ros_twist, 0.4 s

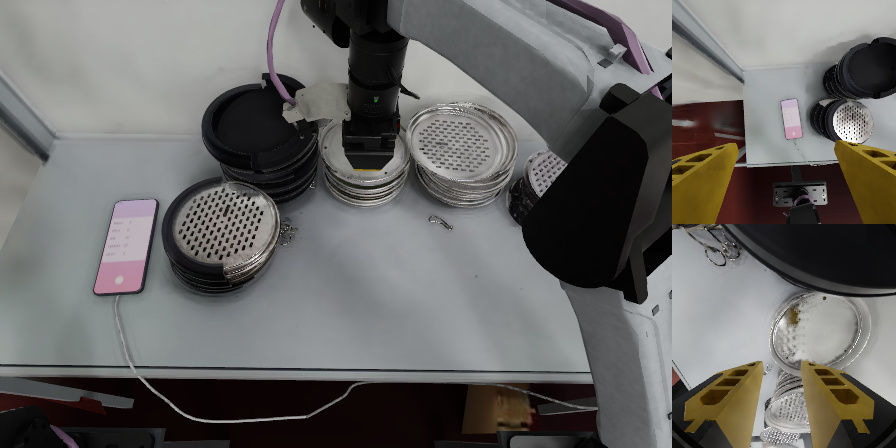R 379 -44 137, 5 0 -100, 100 -1 5, 38. L 272 348 323, 47 -1 -88, -3 -100 -1, 94. Camera 34 -3 541, 49 0 -87, 1 -100 1

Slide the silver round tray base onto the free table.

right_twist: {linear: {x: 0.002, y: -0.056, z: -0.022}, angular: {x: 0.00, y: 0.01, z: 0.85}}
right_gripper: {position: 0.038}
left_twist: {linear: {x: 0.000, y: 0.000, z: 0.000}, angular: {x: 0.00, y: 0.00, z: 0.00}}
left_gripper: {position: 0.094}
